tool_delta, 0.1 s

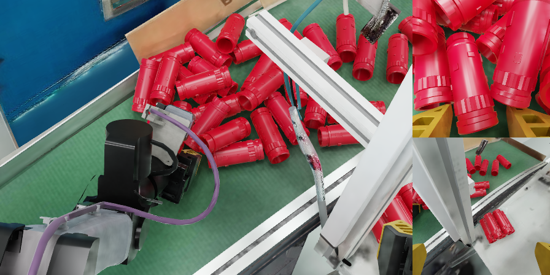R 225 466 181, 4 54 84, 100 1 -6, 93. L -52 737 428, 31 56 77, 91 7 -41, 44. Camera 777, 0 85 52, 100 0 0

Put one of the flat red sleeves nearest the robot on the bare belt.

R500500500 L500499500501500499474
